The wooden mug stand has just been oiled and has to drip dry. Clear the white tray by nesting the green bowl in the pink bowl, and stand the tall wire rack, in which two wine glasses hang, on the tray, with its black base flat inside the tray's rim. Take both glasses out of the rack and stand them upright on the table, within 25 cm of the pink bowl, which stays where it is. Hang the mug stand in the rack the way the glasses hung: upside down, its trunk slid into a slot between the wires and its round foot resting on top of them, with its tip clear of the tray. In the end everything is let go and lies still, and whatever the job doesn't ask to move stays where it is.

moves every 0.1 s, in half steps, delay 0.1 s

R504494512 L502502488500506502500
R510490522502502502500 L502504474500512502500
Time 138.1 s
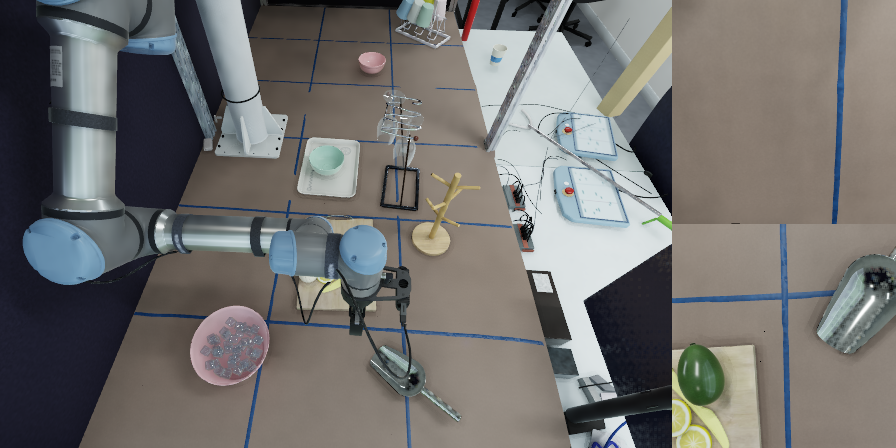C556 R512697326501600505492505400088 L524703749478597501489498401087

R523474554502504502500 L503508440500530506500
R537462582504506504500 L507510408498544508500
R552442621506508506500 L510514362496566510500
R564428653506510506500 L512518326496584512500
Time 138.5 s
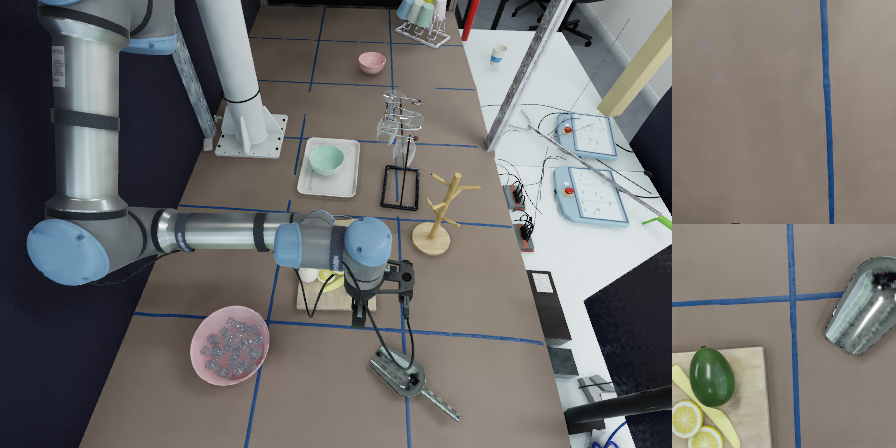C556 R514695331500600506491506401088 L524704743476597503479498402087

R572416679508510508460 L513520296494598514500
R577408697506512508460 L511522278492608514500
R579402707506512508460 L509524266490614514500
R577398711506512506490 L507524262490616514500
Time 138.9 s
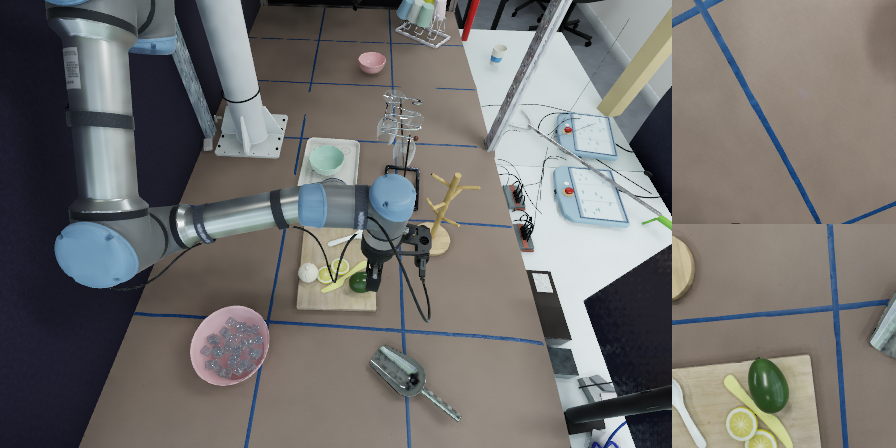C556 R523686350497600509486509401081 L525706720473596511445494417087

R575398715506512506462 L503524258488618512460
R573398715506510506476 L501522258488618510460
R569398717504510506489 L499522256486618510460
R567400719504510506489 L497520256486618508490
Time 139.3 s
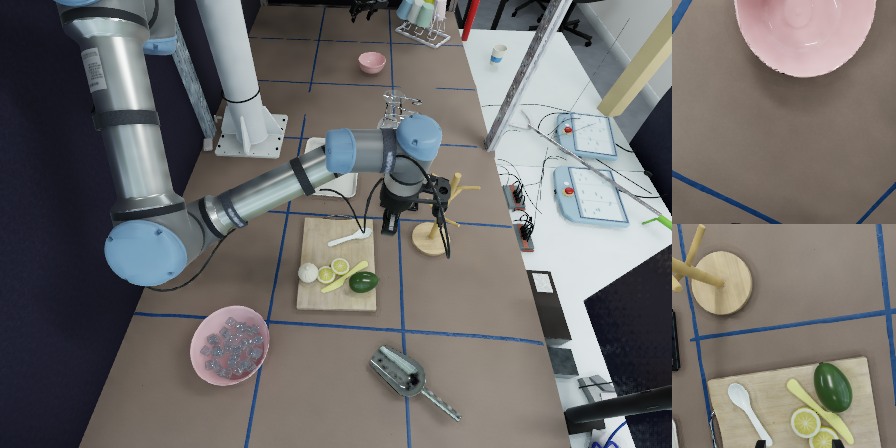C556 R532674375495599512481510402043 L526709692475595519413487453080

R565402723502510506500 L495520254484618506468
R563404725502510506500 L493518252484616506483
R559410727500510506500 L491518250484616504492
R557414729500510508500 L491516248482614502492
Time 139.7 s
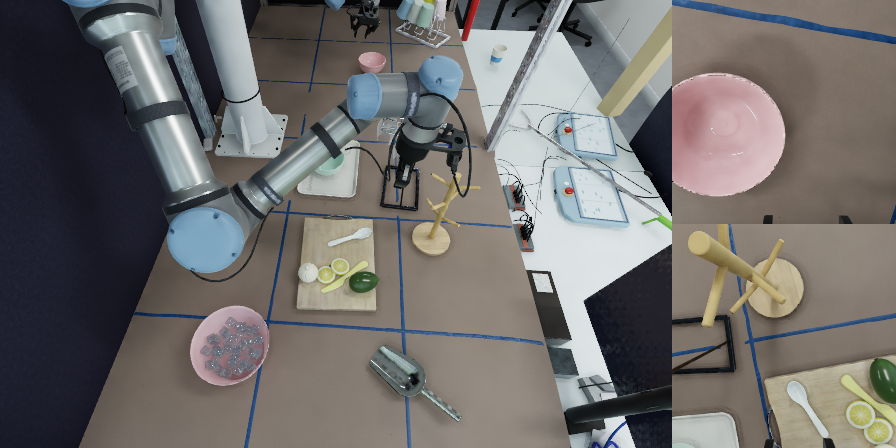C556 R540662401493599513476511403036 L526712663483596524402482500044

R553424731498510508500 L487514248482612502500
R551430733498510510500 L487512248480610500500
R547440737496510512500 L483510248480608500500
R545446739494508514500 L481508248480606500500
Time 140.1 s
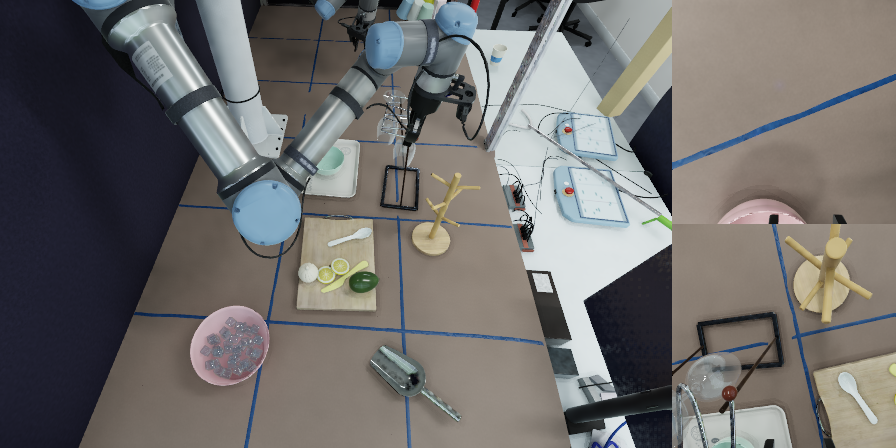C556 R547653429490599513472510405036 L525714633493597523413483546040

R539454732492508514500 L477506246478604500500
R535460724492508514500 L475504248478602500500
R527468698492508512500 L473502248478598500500
R522472676492508510500 L471502248478596500500
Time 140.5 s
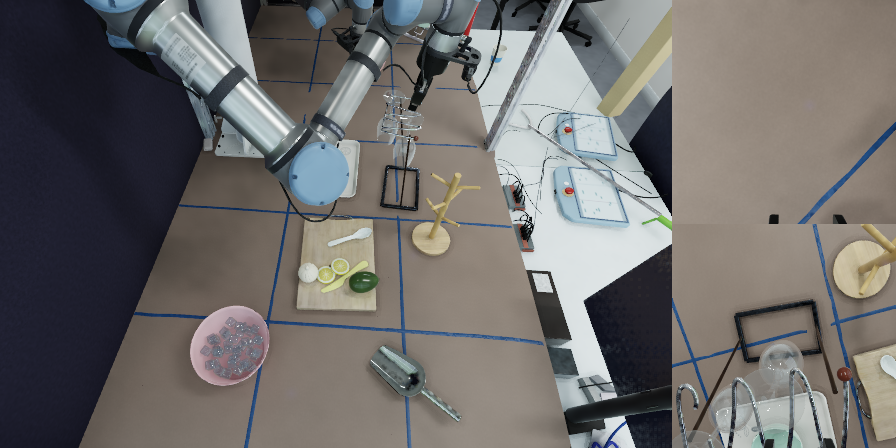C556 R552647456485598511468505405036 L523715603501599515441488580040

R516480640492506508500 L467500248476594502500
R511484610494504506500 L465498248476592502500
R507490574496502504500 L463496248474590504500
R503492548 L461496248474588506500
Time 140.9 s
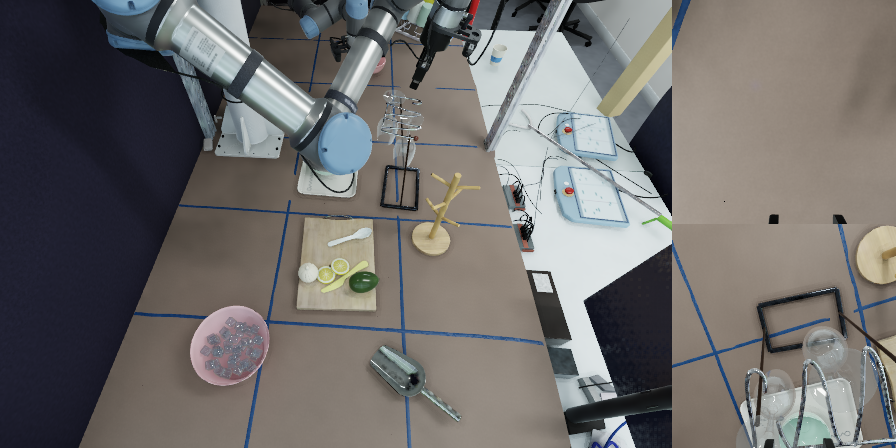C556 R555645474482598508465501406036 L519715574504600505477497597040

R500496528 L457494249472586508500
R500498516 L455494249472586508500
R500498508 L453492257472582510500
R500498506 L453490263472580512500
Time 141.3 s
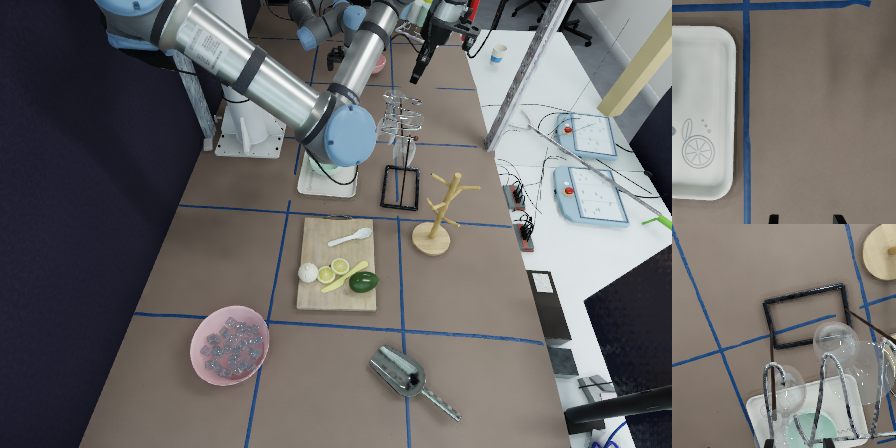C556 R555644478481598508465500406036 L515715544500600493512507599040

L455488287472570512500
L458486307474564512500
L464486342478552510500
L470488370482542508500
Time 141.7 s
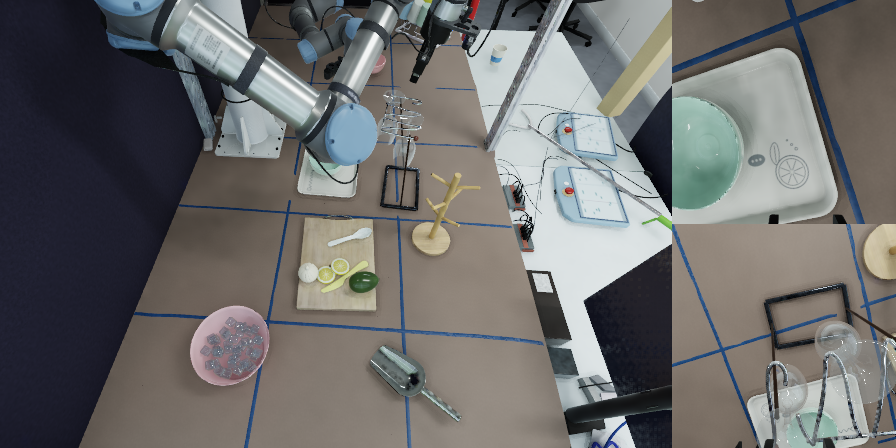C556 R555644479481598507465500406036 L509714518492598483541519589040

L479490408488528506500
L485494438492518504500
L490496462494510502500
L494496478496506502500
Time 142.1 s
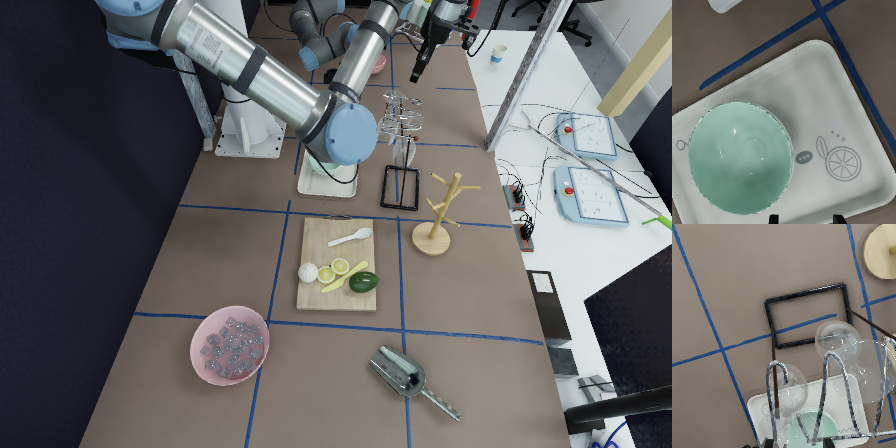C556 R555644479481598507465500406036 L507713506486597479552525582040

L496498488
L498498492
L498498496
L498498496
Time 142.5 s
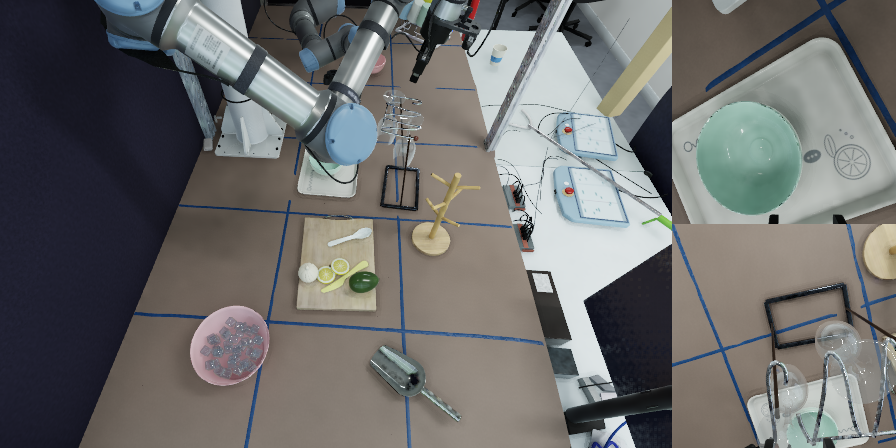C556 R555644479481598507465500406036 L506713504485596478553527580040

hold
hold
hold
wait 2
R498514500500500500540 L494512504
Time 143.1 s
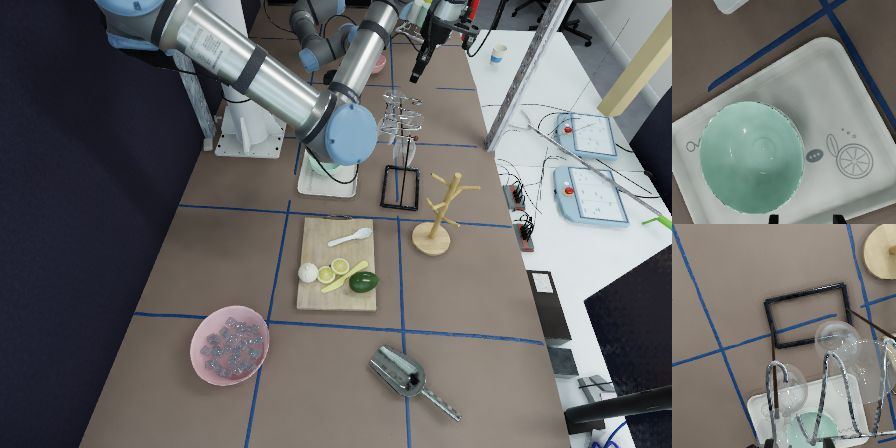C556 R555644479481598507465500406036 L506712504485596478553527580040

R496526502500500500540 L488522506
R490554506500500500540 L474552510
R486580510500500500540 L460582515
R482596512500500500531 L458606509
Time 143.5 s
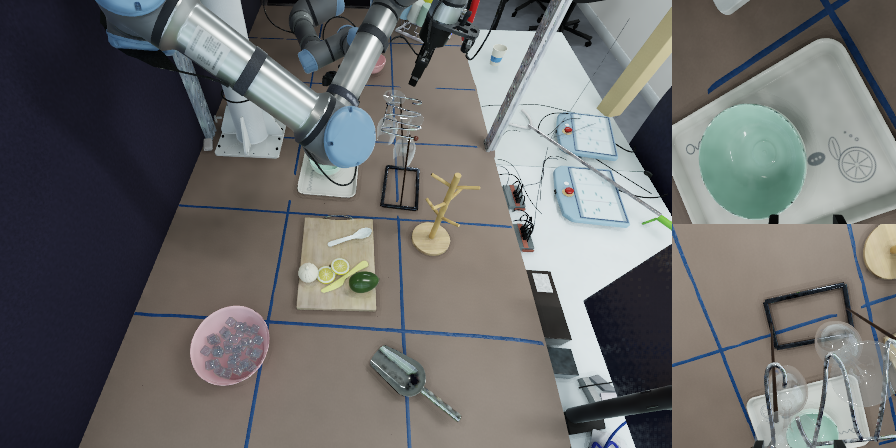C556 R555647479481598507465500406057 L504715504485596477553527580040

R480608512500500500517 L460622501
R480602512500500500505 L468618494
R480592510500498500505 L476610490
R484578508 L482594490
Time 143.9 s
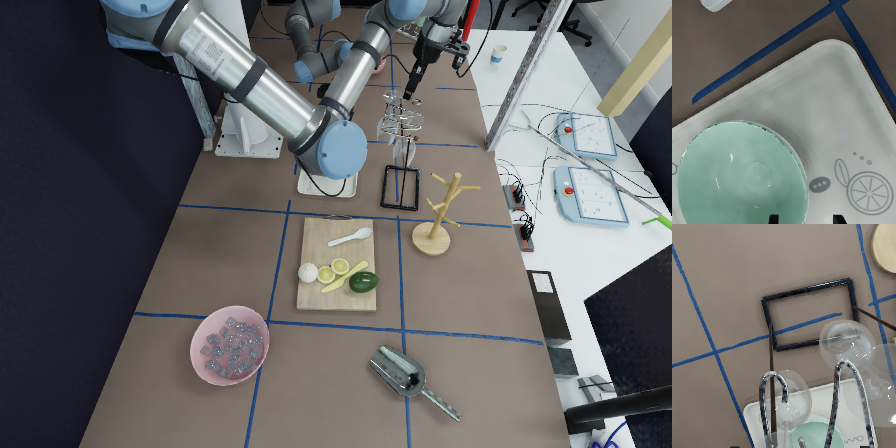C556 R553659480481598507465500406081 L500727503485596477553527580040

R486566506 L488580490
R490558504 L492556492
R492554502 L494534492
R496542502 L498520496500500500460
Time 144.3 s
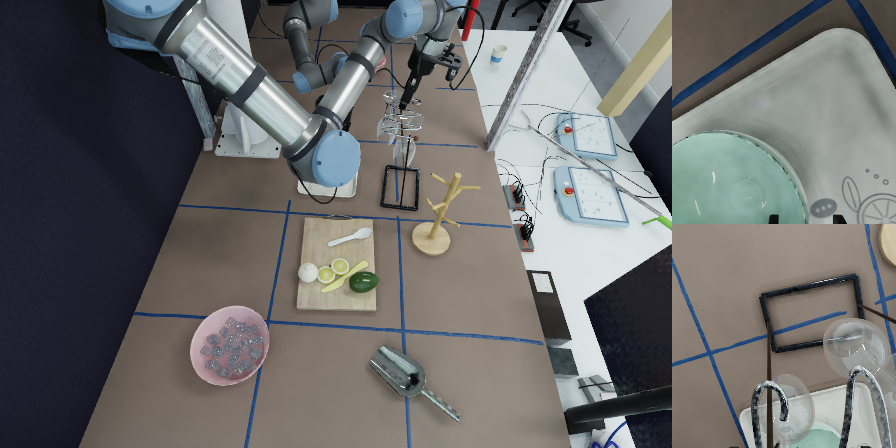C556 R551667480481598507466500406082 L498737502485596478553527580040

R498532502 L498510498500500500460
R498522500 L500506500500500500460
R500514500
R500510500498502502460 L502498500500500500476
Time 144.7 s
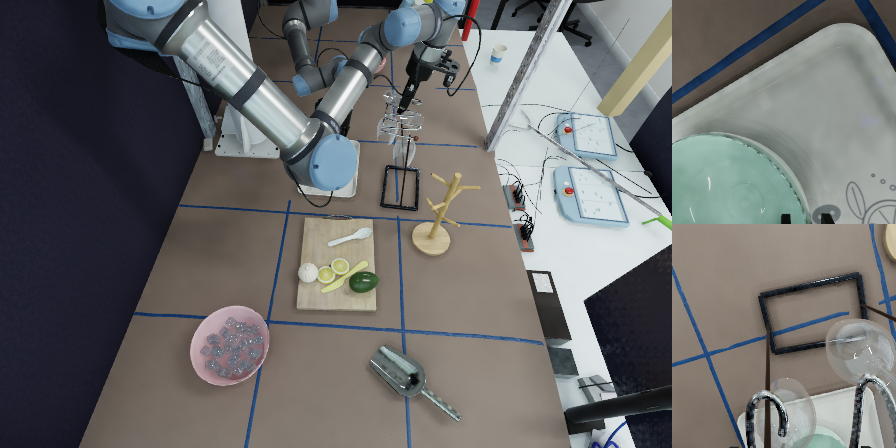C556 R551671481481598507466501406082 L497740502485596478553527580017

R500506500498502502460 L502496500500500500491
R500504502500502502460 L502498502502500500492
L502498502502500500493
R498500504500500500460 L502498502500500500493
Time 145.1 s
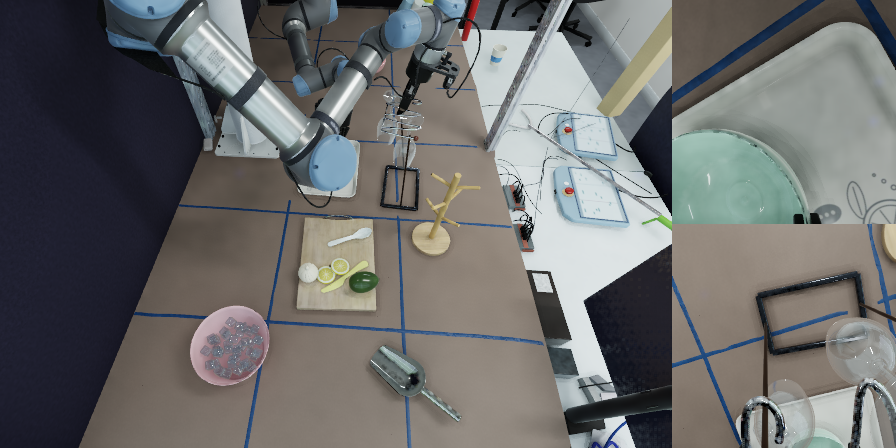C556 R551672480480598507465500406066 L497740502485596478553527580007

R498500502500500500460
R498500502500498500460
R500500502500498500460
hold
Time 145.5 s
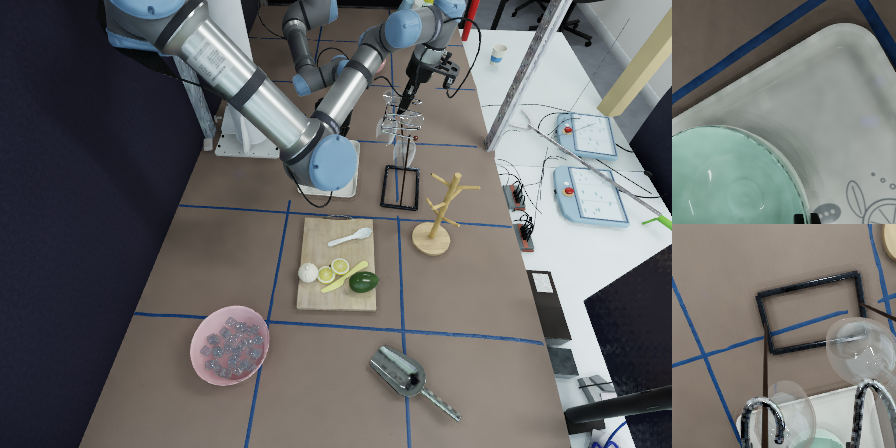C556 R551672480480598507465500406065 L498739502485596478553527580007

hold
hold
hold
hold
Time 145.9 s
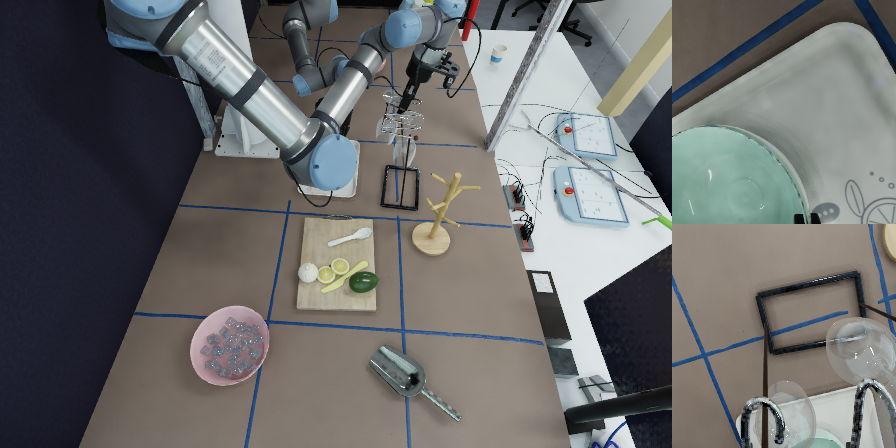C556 R551672480480598507465500406065 L498739502485596477553527580007

hold
R498494502 L498486500
R498486500 L498472500
R498478500 L500444508502506498493
R500470500 L502420516502512496493
R500448502 L508412538502526494493
R502430502 L513412558504540492493
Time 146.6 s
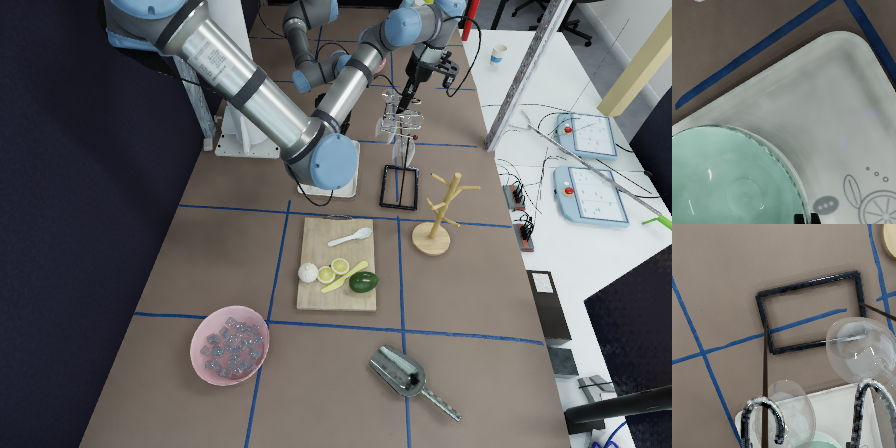C556 R550671481479598507466499406065 L498734503485596478555526579007

R490422504 L519426588504560492493
R476418510 L523438612506576492493
R450434519 L532450636506586494493
R428448525502502498490 L538458654506592496493
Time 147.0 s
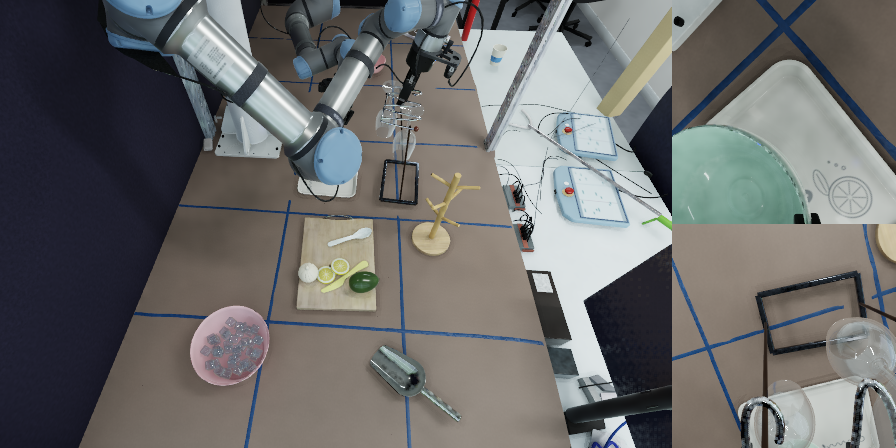C556 R549663481479598507466499406065 L500724512484597483572523565007

R398466537 L550462675504594500493
R373480548 L558464691504592504493
R349490552500504498490 L571464705502584508493
R333494556 L581464713500574510493
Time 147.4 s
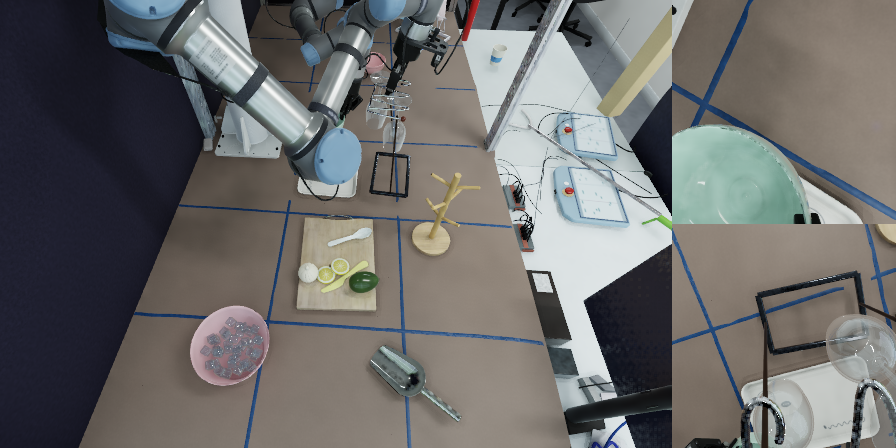C556 R538659486480598507465500406065 L506720532480598492592521534007

R325496560 L591464717500560510493
R319496560 L597464719498548510493
R325496558 L601464719498536508493
R333496556500502500490 L605466719498526506493
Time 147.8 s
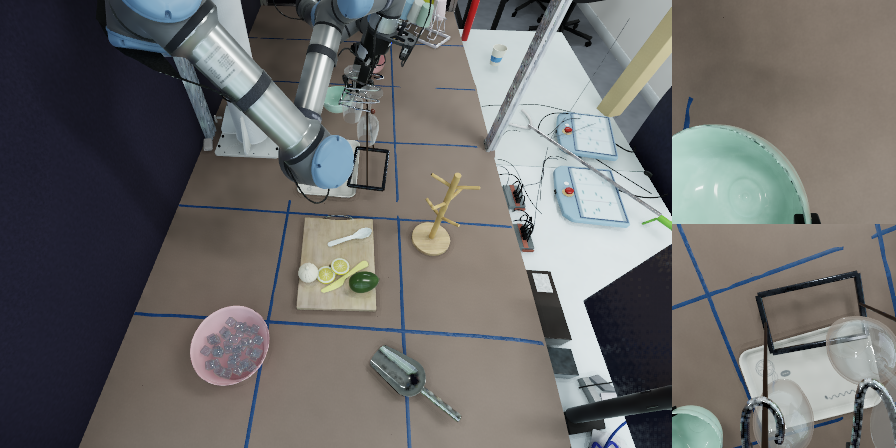C556 R518658493481598507464500407065 L516716558475597499596525508007

R351496550 L605468719498516504493
R365496546 L607470719498510502493
R388496537 L605476721500506502493
R408496529500502500490 L605480721
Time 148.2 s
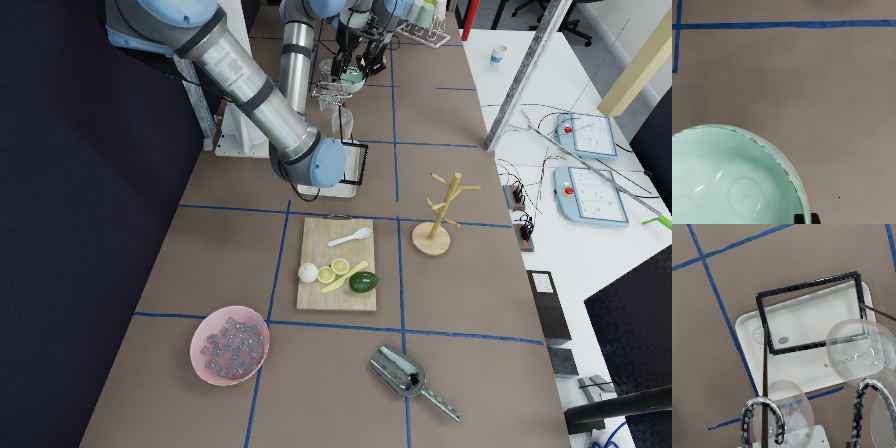C556 R499658499480598507463499407065 L529712584473596500596527500007

R434496521 L603488723500504500493
R452496517 L603496725
R472496510 L595506717500506500493
R484496506 L589514707500506500493
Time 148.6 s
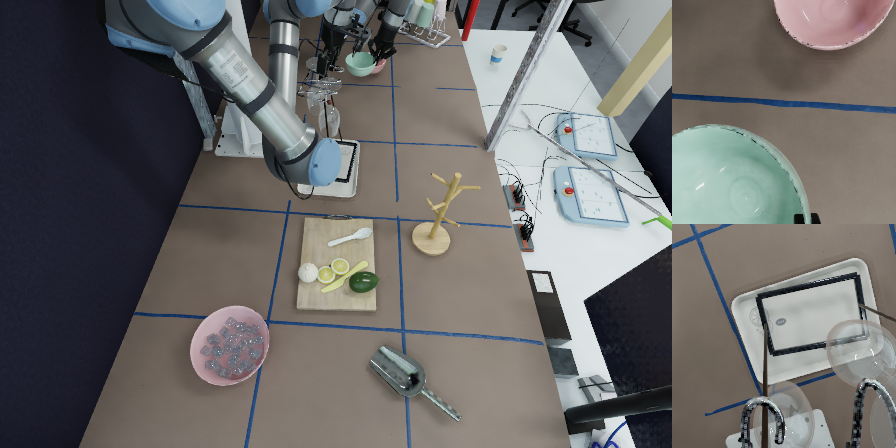C556 R490658502480598507462499407065 L542710610473596501596527498007

R492496504 L574520683500506500493
R496496502 L564524661500506500493
R498496500 L550522627
R500496500 L537520600500506500493
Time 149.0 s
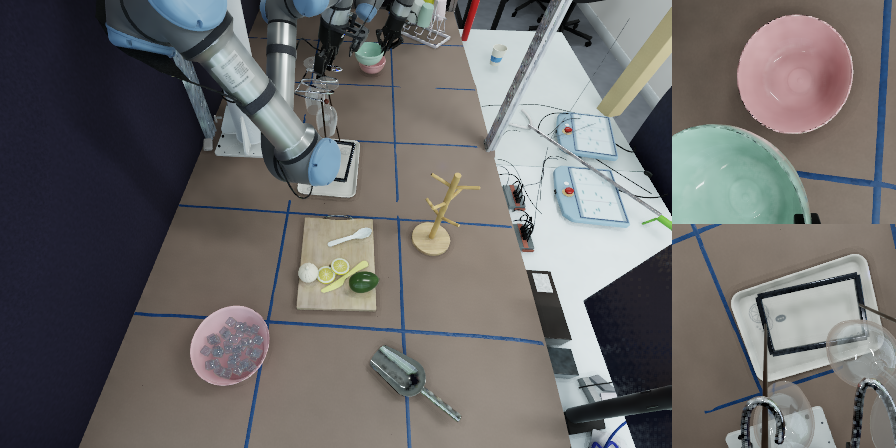C556 R488658503480598507462499407065 L551713633473596501596527496007

L525514566
L515510542
L508506524
L504504512
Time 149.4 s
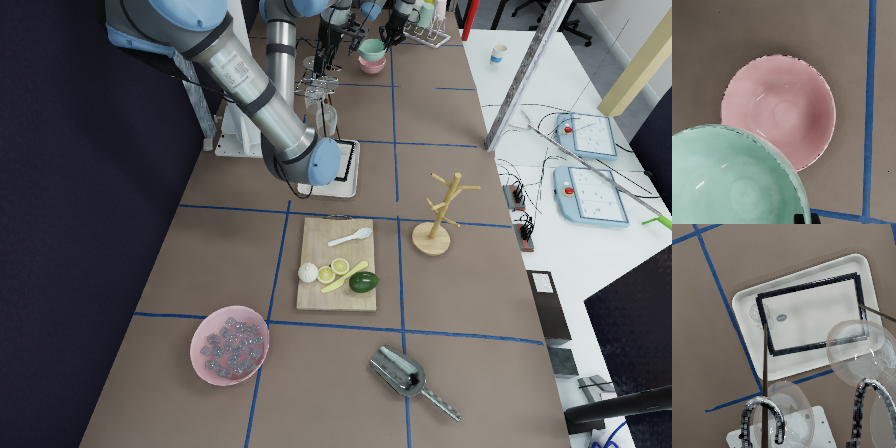C556 R488658503480598507462499407065 L555714642473596502596527494007

L502502506
L502502504
hold
hold
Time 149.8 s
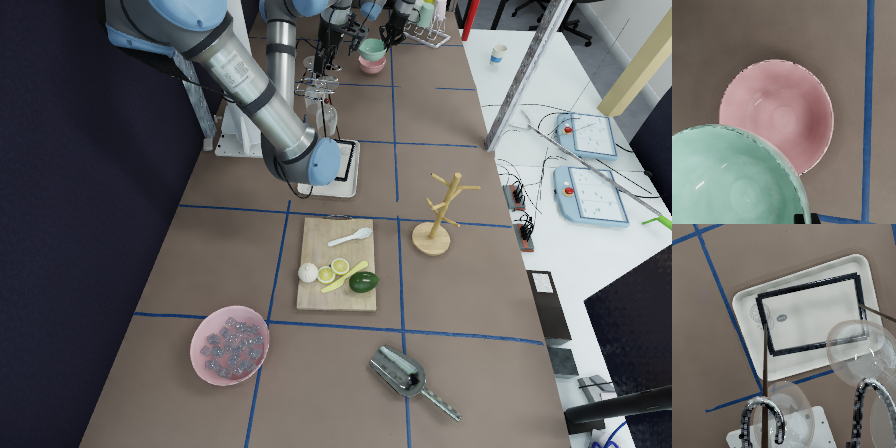C556 R488658503480598507462499407065 L555715643473596502596527494007

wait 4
R496512502 L502504510
R492522504 L504508522
R484542510 L511522554
R476560514 L515536582
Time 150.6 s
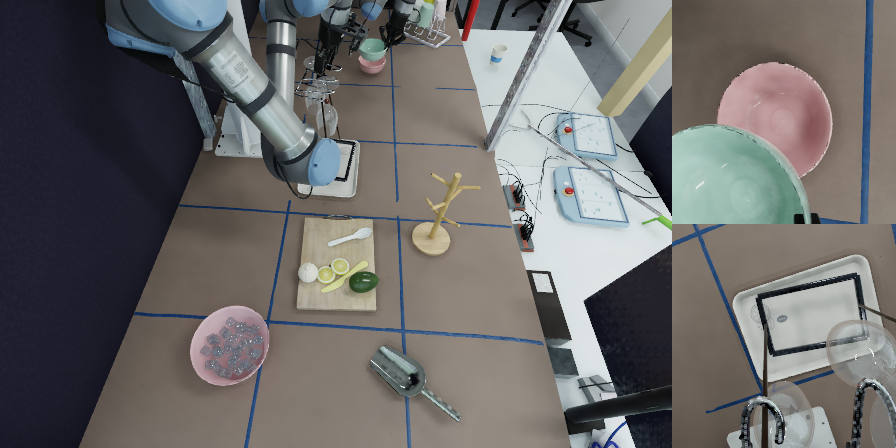C556 R488659503481598507462500407065 L555715645473596502596527494007

R478566514 L517558592
R480564512 L517574594
R482558510 L513582574
R484550506 L509586554
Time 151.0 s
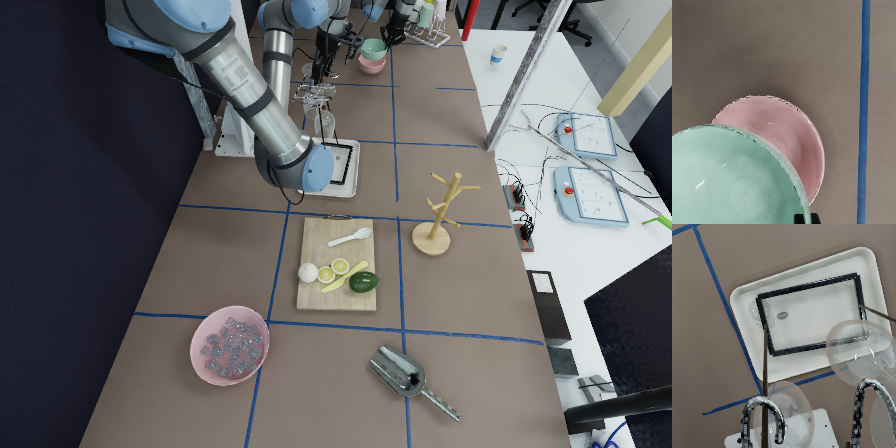C556 R486666505481598507462499407065 L558721654473596502596527494007

R486538504 L504578532
R488528504 L500570516
R492518502 L498552506
R494510502 L498536502
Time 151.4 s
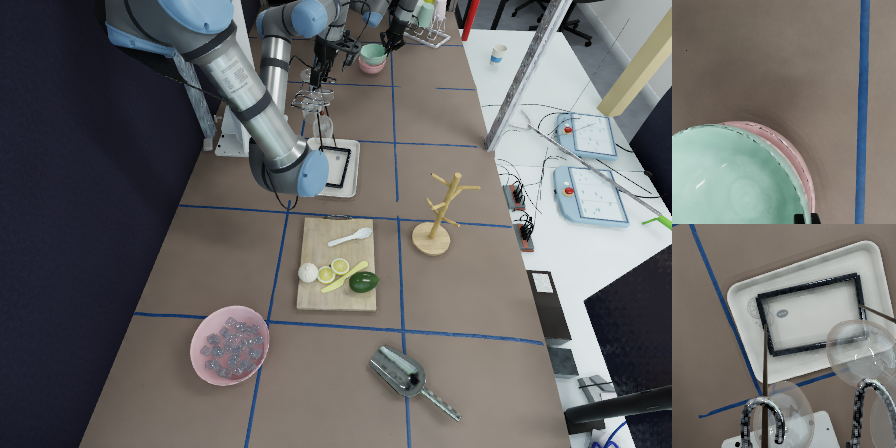C556 R485670505481598507462499407065 L559730660473596502596527494007

R496506502500500500514 L498522500
R496504500500500500511 L498512498
R498502500500500500511 L498506498500500500515
R498502500500500500511 L498502496500500500515
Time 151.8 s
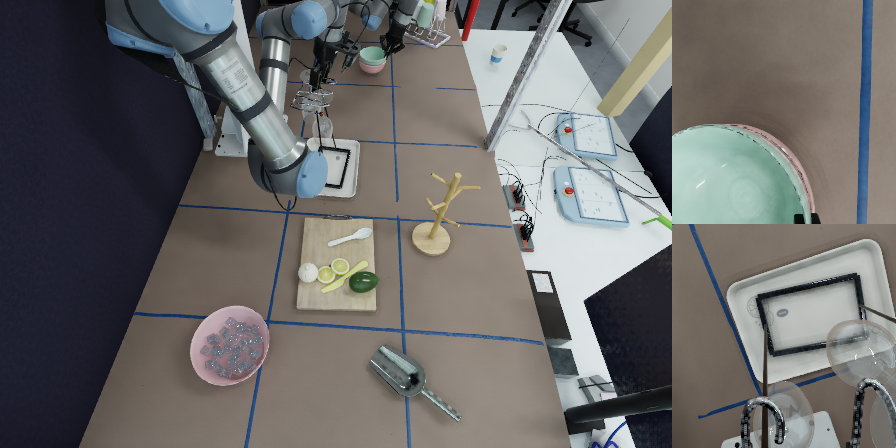C556 R484671506481598507462500407066 L559733660473596502596527494007

R498502500500500500509 L498502496500500500515
L498500498500500500515
L500500498500500500505
hold
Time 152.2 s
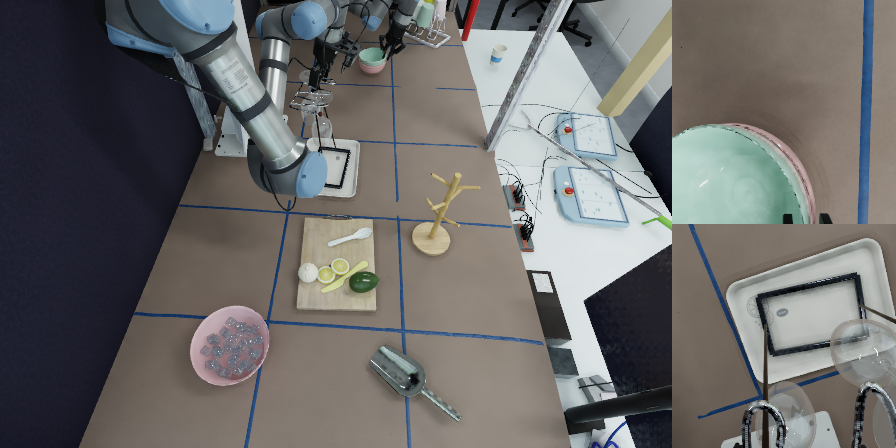C556 R484671506481598507462499407076 L558734660473596502596527494022

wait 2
R502488500 L502494500
R506476498 L502488500
R510448496 L506464500
R518422494 L508442500
R524410484502498500500 L510424490496508500500
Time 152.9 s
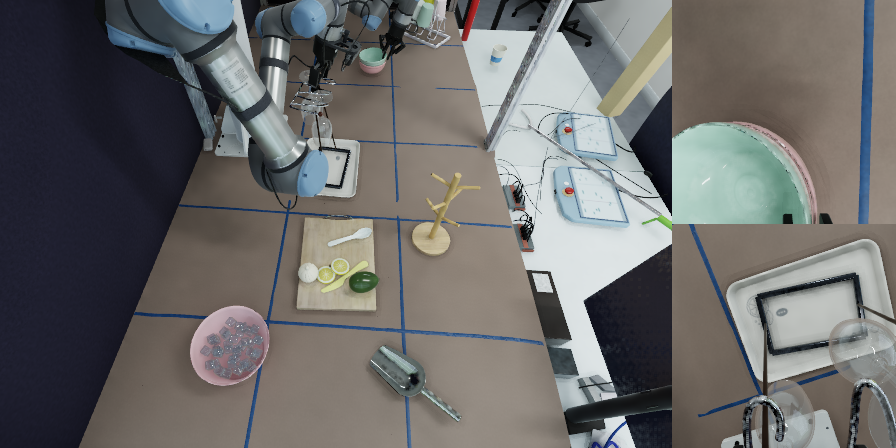C556 R484669505480598507462499407076 L558733660473596502596527494022

R532406472 L510414480494516502500
R543416445506492498500 L503422452488536504500
R555426421508488498500 L499430430484552504500
R573440383510484500500 L491440396474576508512
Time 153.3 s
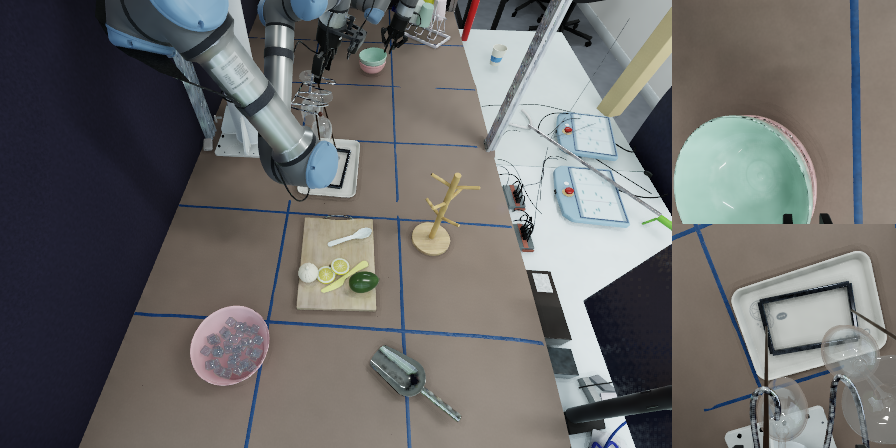C556 R488659502480598508464500407076 L559724657472596502595528487022

R588454351512480500500 L486446370468594510512
R598474321514480504474 L478452346458608513512
R603488303518482508474 L472454330452618513512
R603510291522488512474 L464458318442620515500
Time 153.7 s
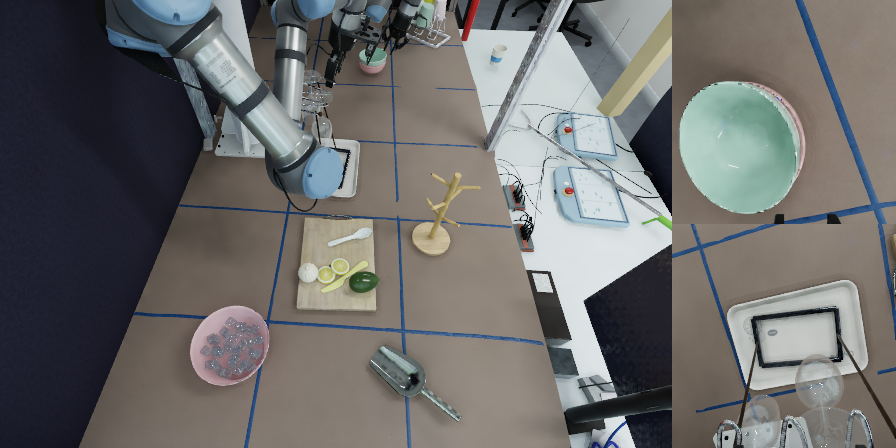C556 R497653486479597511471505404076 L558717643469595501583527451033

R603526285526496516490 L458462309436618515500
R599546285534506520488 L447466295426612517500
R595560285540514519500 L439468285418606519500
R593574289548526519500 L431472275410590519500
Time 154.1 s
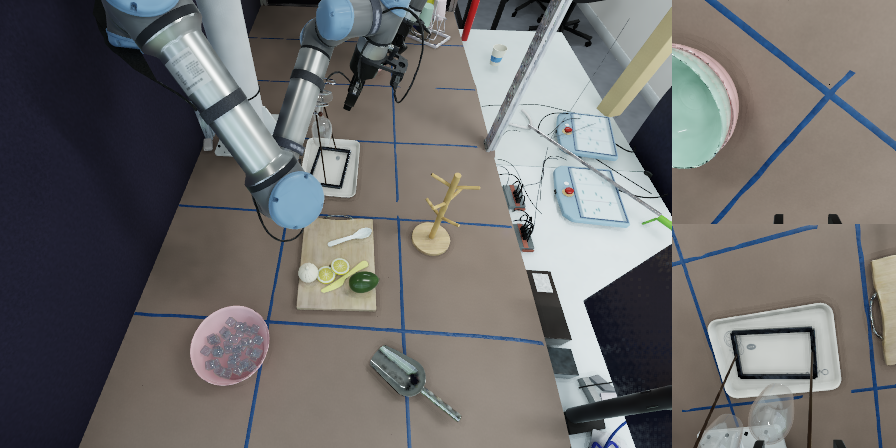C556 R510656461473594520473512404050 L553712620461592493547513413034

R591584291554536519500 L425472267404576521500
R589594295558548517500 L421472263400556525500
R591602297560558515500 L421470261400538529500
R593608299562570515500 L421464261404520535500
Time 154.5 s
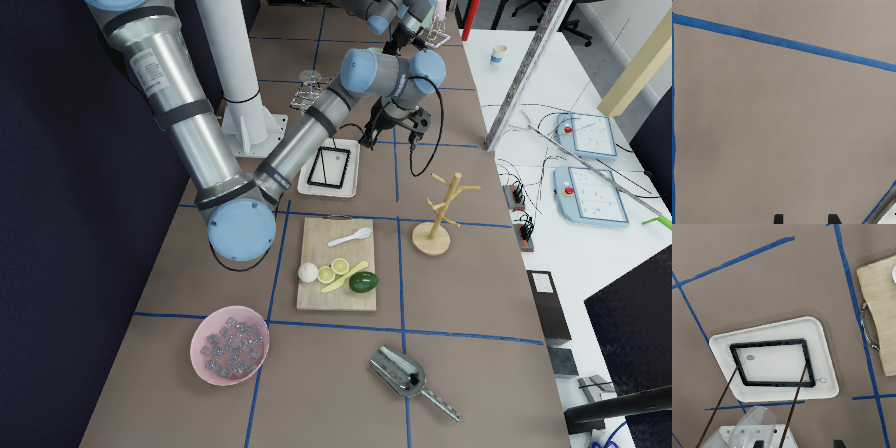C556 R520666437469585543460529413050 L544709592448581475515480403034

R595612301560578515500 L421458261411504541500
R602616305558586517500 L421448263421490553500
R606618309556592521500 L421442265431482563500
R616622315554596529500 L419434269445478577500
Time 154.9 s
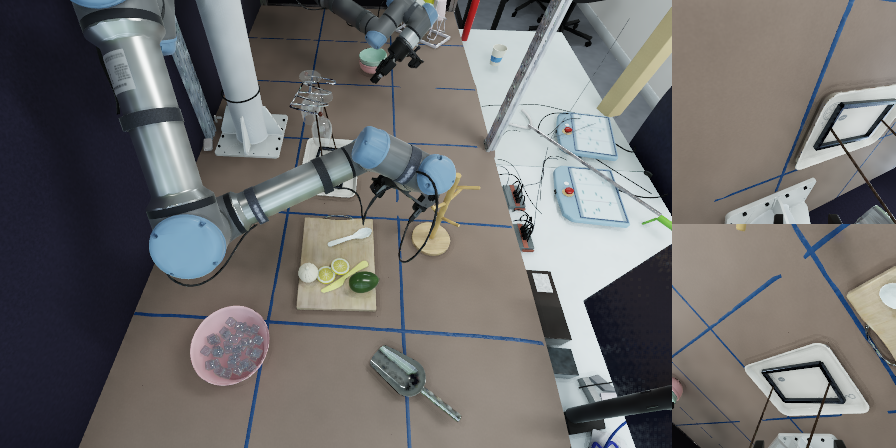C556 R532679414480568570434544439050 L535704564434557450518448417034

R624626320554598537500 L415428273457476589500
R632626334553598549500 L409424279475482600500
R638626348553598557500 L403422283489488610500
R634616372551588563500 L399424293505500612500
